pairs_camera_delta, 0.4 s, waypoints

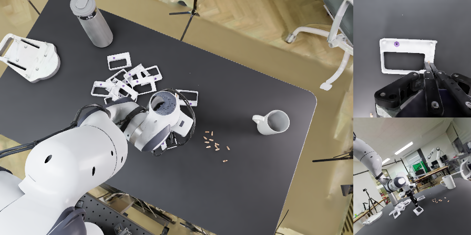R -34 37 952, 0 22 98, -28 -94 21, 4. Camera 964, 0 -20 -98

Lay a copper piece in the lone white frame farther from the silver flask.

position x=-4 y=-4 z=-4 rotation rx=+0.9 ry=-0.2 rz=+0.8 grip=-4
